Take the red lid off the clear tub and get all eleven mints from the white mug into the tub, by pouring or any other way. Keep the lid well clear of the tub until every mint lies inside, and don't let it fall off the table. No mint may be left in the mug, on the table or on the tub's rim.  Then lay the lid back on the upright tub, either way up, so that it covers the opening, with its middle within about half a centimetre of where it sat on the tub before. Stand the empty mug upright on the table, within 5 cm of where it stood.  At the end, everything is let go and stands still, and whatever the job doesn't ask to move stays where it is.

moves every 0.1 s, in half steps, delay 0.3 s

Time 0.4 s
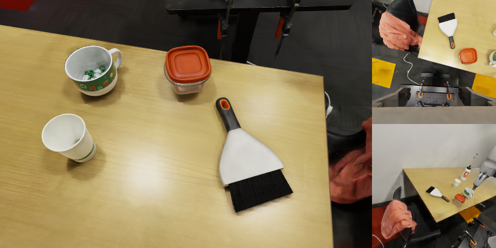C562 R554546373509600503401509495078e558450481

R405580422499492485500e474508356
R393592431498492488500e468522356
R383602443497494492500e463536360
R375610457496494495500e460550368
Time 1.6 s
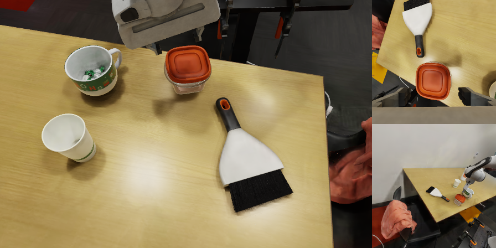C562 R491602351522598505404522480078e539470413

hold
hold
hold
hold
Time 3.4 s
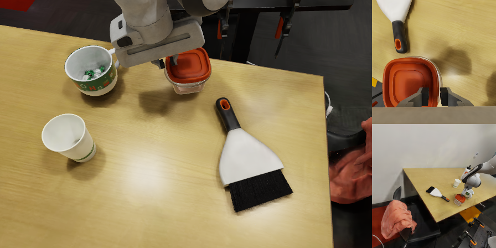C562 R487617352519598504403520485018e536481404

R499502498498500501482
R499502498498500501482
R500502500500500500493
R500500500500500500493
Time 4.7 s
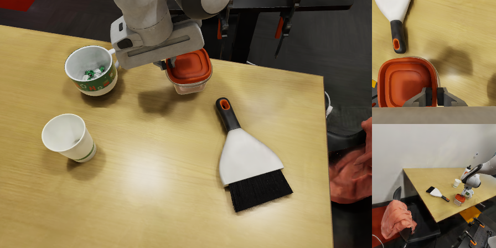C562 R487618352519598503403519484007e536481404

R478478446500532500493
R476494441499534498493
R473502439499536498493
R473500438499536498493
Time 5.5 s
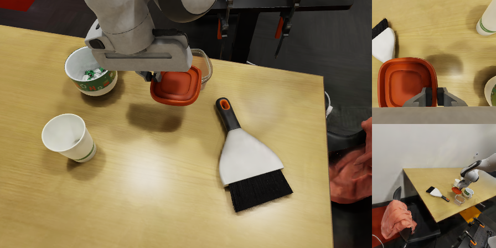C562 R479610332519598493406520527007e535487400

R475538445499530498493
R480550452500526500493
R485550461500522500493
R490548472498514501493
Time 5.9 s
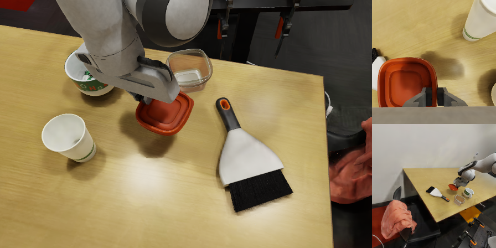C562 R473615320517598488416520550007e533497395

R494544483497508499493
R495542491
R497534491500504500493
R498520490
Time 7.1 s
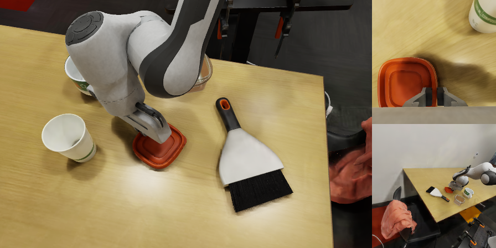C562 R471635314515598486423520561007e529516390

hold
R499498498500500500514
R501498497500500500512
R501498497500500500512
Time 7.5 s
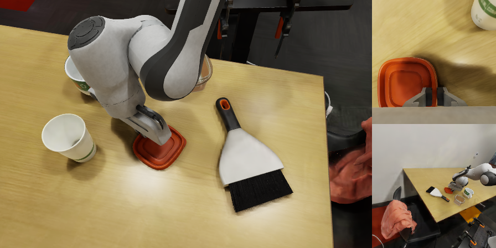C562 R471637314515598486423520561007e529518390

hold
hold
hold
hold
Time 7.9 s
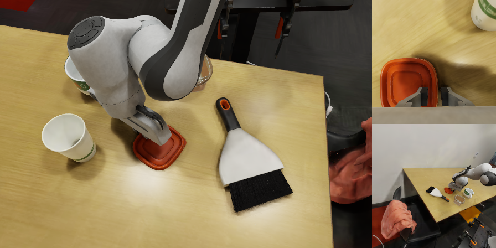C562 R471636314515598486423521561020e529517390

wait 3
R500484500500500500508
R500468500500500500508
R500440504500500500507
R499424509
R493410522503494501500
R486406533503492503500
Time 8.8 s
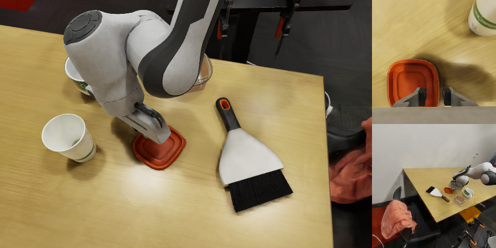C562 R470630313515598486424521561026e530512391

R474420557505486507500
R467436572506482511500
R466470575508482510500
R467488567508484510500
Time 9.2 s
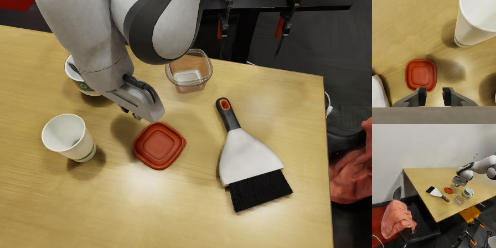C562 R467611319513598488419518556026e532499394

R469500560505484509500
R470498558505484509500
R474496552505486507500
R478498544505488507500
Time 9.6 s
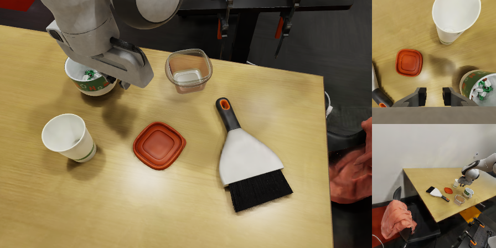C562 R459607333508600494412509547026e532491398

R483500534502490506500
R491500522501494504500
R492500518501496502500
R492500518501494502500
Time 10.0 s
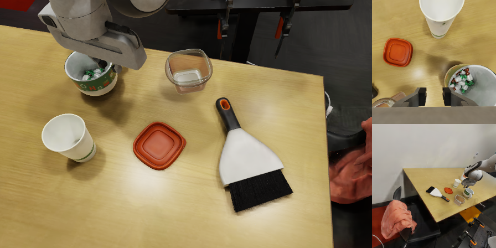C562 R454607343503600498408504539026e532489400

R490500519501494504500
R494498517
R496500512501496502500
R495500515503494501500
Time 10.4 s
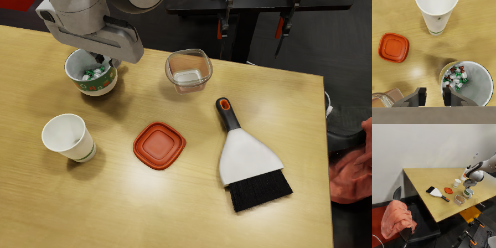C562 R452607346502600498407502537026e531488401

R493500515
R496500512501496502500
R500500504
hold
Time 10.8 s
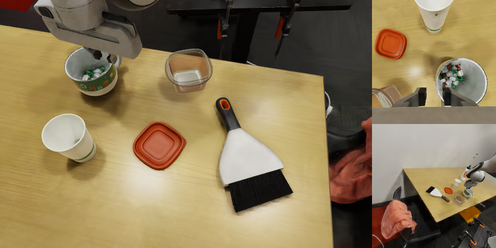C562 R451607349501600500406501534026e531487401

hold
hold
hold
R500514500
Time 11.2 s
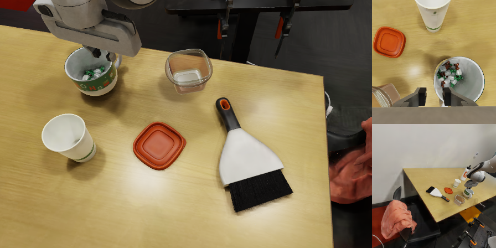C562 R451607349500600500406500533026e530488401

R498528501
R496544500
R494546496
R496538495
R497528497
R499522498
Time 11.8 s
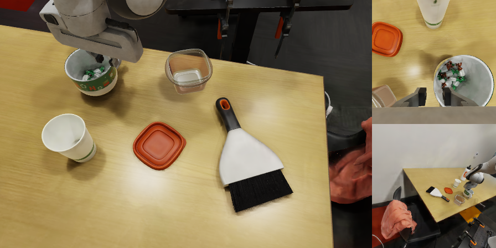C562 R450614350500600500406500533026e529491400

R499520498
R499518498
R497516497
R497516497
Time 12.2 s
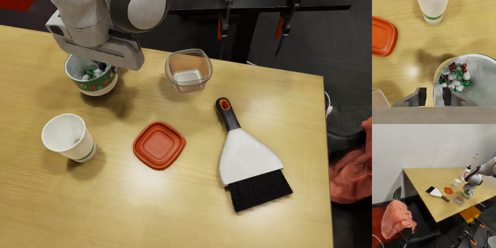C562 R450619350500600500406500533026e527494398

R497518499
R499514498
R499506498
hold
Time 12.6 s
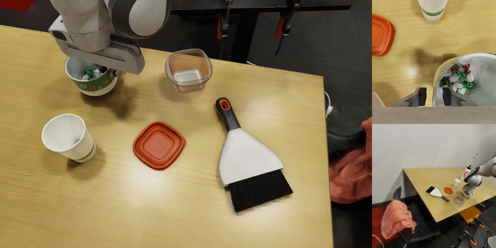C562 R450622350500600500406500533026e527496398

R499502498500500500474
R500502500500500500474
R500502500500500500487
R500502500500500500495
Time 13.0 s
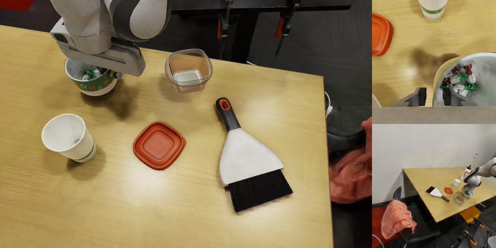C562 R450623349500600500406500533013e526497397

R500502500500500500494
R500502500500500500494
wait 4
R500486500502498499494
R503470501504496499494
R508458505511488496495
R512456510516480496495
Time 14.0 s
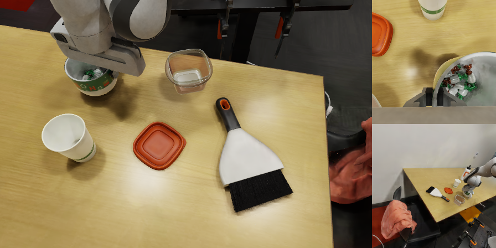C562 R450622350500600500405500533006e527496398

R516460515522474496495
R520464518523470498495
R522466520525470497495
R525468521523472500495
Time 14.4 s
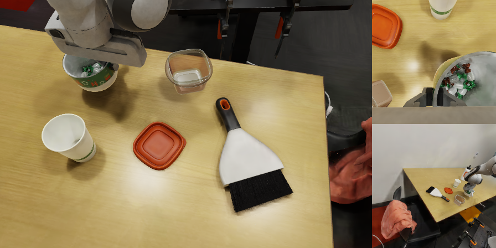C562 R453615351503599510402501519006e530493398

R525470523524472502495
R527472522524472502495
R532472522525472504495
R530474523523470504495
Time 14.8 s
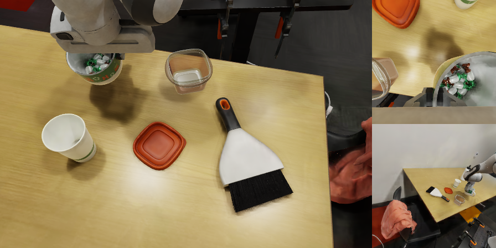C562 R458610355500596528400501497006e536490398

R532476524522470507495
R533476526522472507495
R531476527523472511495
R532478524521472511495
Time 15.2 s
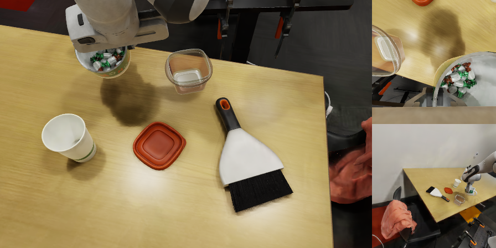C562 R465607360490590542403501475006e544487397

R532482524521470511495
R532484524519470512495
R529484528520470514495
R529484528519470516495
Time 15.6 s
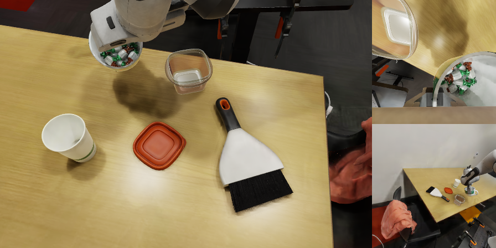C562 R473604364474581552411501454006e554484397

R531486525517472517495
R530486523515472518495
R525488523515470518495
R521490522513472519495
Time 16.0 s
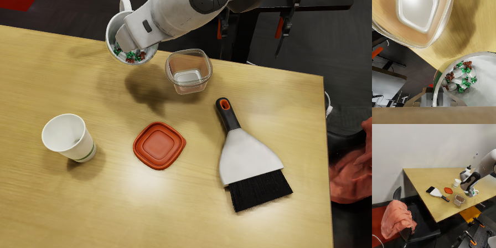C562 R480602369455570556423501436006e565483398

R512494515509482514495
R509492512506486511495
R503492508506486511495
R507492512504486511495
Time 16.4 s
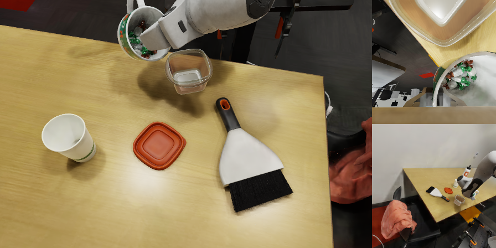C562 R485602374438559552436501423006e576484399

R510496511504488511495
R503494503503492508495
R501494504503492508495
R502494506503488509495
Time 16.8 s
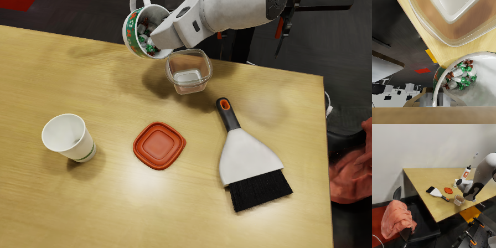C562 R487602376430553548444501417006e582485400

R505494509504486511495
R505494507503492508495
R498492501
R493492498
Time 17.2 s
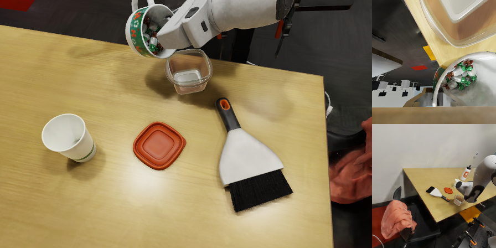C562 R489602377424548544450501413006e586487401

R495494498
R499494498
R500496500
R498496501
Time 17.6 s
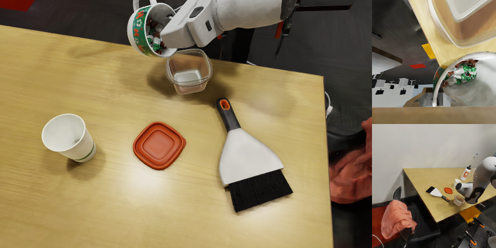C562 R488601377423547544451501413006e589488401

hold
hold
hold
hold
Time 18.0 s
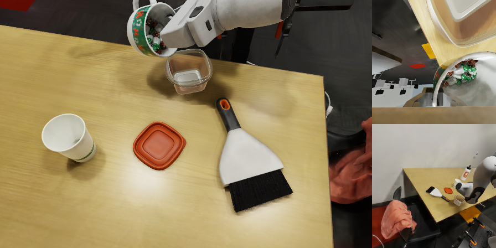C562 R488601377423547543451500413006e589488401

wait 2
R504500499502500506495
R508500497506500511495
R514500491511500519495
R519502487513500525495
R520502486517502530495
R523502487518502532495
R523504487517502530495
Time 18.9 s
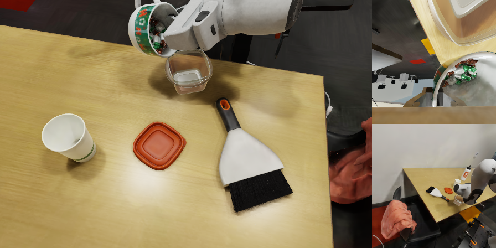C562 R490600376418534546451500413006e594494400

R520506486514500527495
R515506490513502523495
R512506493512502521495
R513504495511502519495
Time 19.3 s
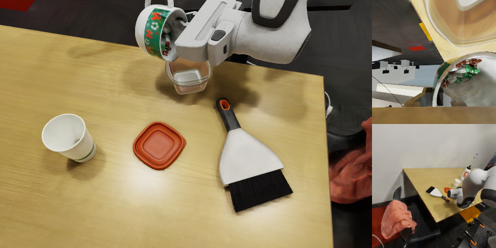C562 R495600373413509549451500413006e602506399

R513502495511502519495
R513502495511502517495
R511502494511502517495
R511502496511502517495
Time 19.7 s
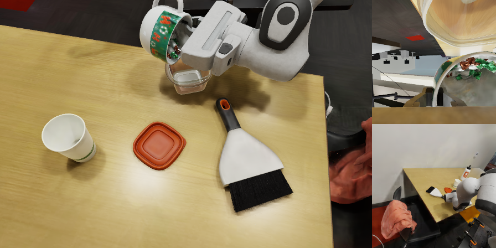C562 R498600372413492549451500413006e605516399

R513500495511502517495
R513496495511500517495
R511488496511502517495
R509480497513502519495
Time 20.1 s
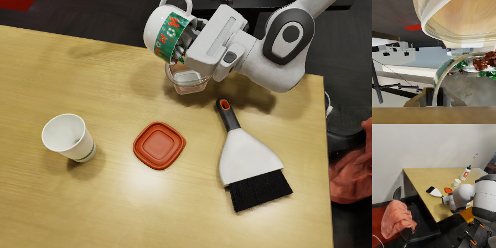C562 R500599370415477548451499413006e607524399

R509476495513502517495
R509474495510500515495
R509474497509502514495
R506486500507502508495
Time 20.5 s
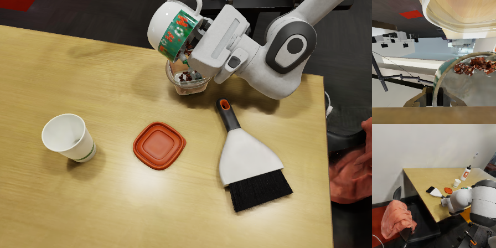C562 R503595369420462545451500413006e609530400

Re492498495
R497506503e491494493
R495506504
R497504503
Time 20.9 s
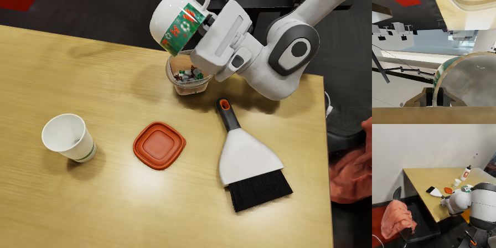C562 R504591368422455543451500413006e610532401

R500504504
R500504504
hold
hold
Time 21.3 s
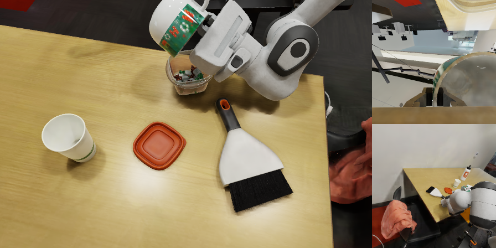C562 R504592368422455544451500413006e609531400

hold
hold
hold
R496510501496500495495
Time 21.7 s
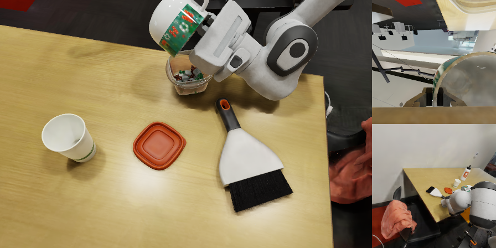C562 R504592368422455544451500413006e609531400

R492520503494500489495
R486532507489500481495
R483536511485500476495
R480522514483500470495
R480506516482500468495
R480492516481500466495
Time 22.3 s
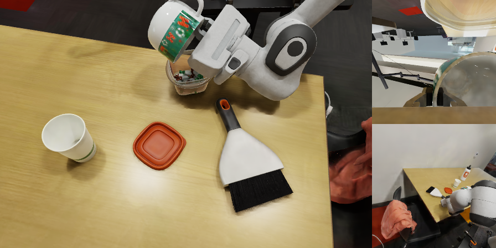C562 R501598369418468547451500413006e607526399

R480488514481500466495
R478490515481500466495
R476494515481500466495
R474500516481498466495
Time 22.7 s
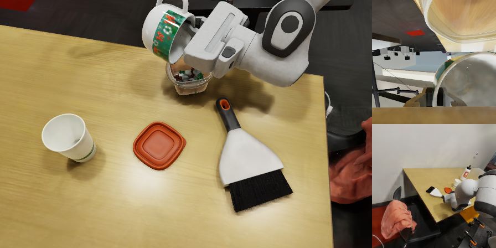C562 R497599372413495550450500413006e603512399

R475506513481498466495
R478510515481498466495
R477510513481500466495
R477508508483504470495
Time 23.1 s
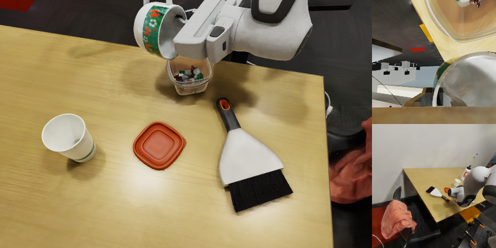C562 R492599375416524548450500413006e596497400

R477504502483508472495
R481500488485518476495
R480500480485528478495
R477500472487530481495
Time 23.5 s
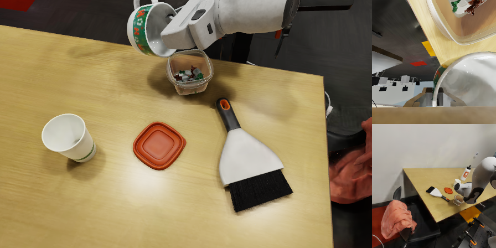C562 R487601377425547546448500415006e585487400

R474502471487530481495
R475504477485530482495
R473504474482530481495
R468504471481528484495
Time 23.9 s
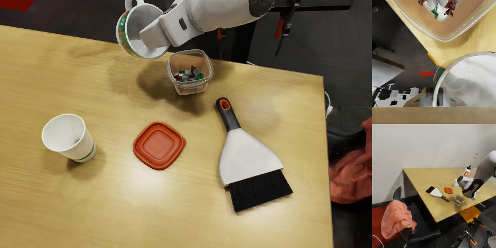C562 R482601373443562554431500428006e572482399

R471506472482528485495
R470508471480528486495
R467508469480530486495
R464510471481530488495
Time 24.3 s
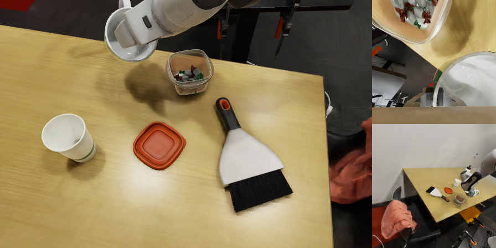C562 R476602368463575555417500445006e559482398

R464510471479528491495
R468514471478528491495
R468514471478528491495
R466514472476530494495
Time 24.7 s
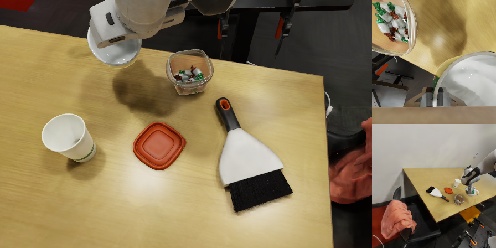C562 R468604363482585549406500465006e549484398

R466514472477530496495
R471516472476528498495
R468520471476528498495
R469522473474528499495
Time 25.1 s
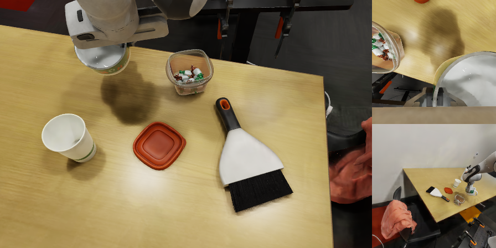C562 R462607359496593537401501487006e540487398

R469522475475530501495
R474522476475530503495
R478526476476528505495
R482526479479524506495
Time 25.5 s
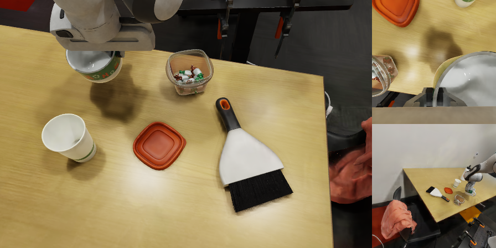C562 R455611354502598520400500509006e533491398

R484524485482520504495
R489518487486516503495
R493514488491510503495
R497512492494504502495
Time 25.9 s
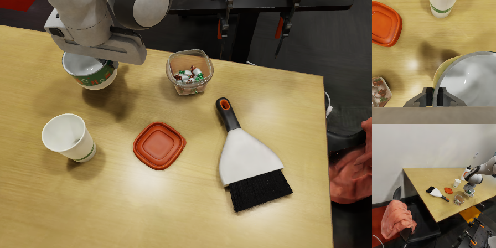C562 R451617351502600506404500527006e529494398

R497512492
R495510493496504501495
R493510494496504501495
R498510494
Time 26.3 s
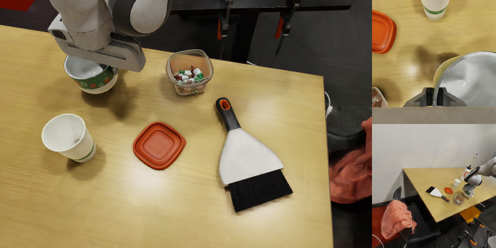C562 R451620350501600502405501531006e527496398

R498504494
R499504496
R499504496496502501523
R499504496496502501523
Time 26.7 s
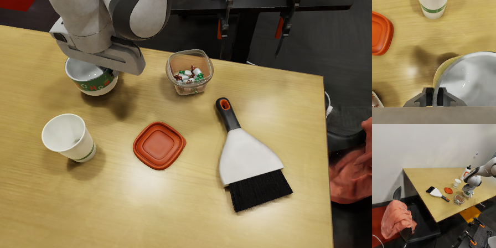C562 R450622350501600501406500533006e526497398

R499502498498500501520
hold
hold
hold
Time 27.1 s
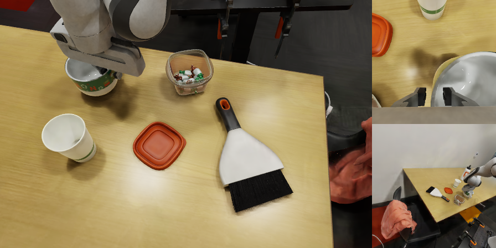C562 R450623350500600500406500534029e526497398

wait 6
R500484500
R500466500
R511450483499504498500
R524448466500508494500
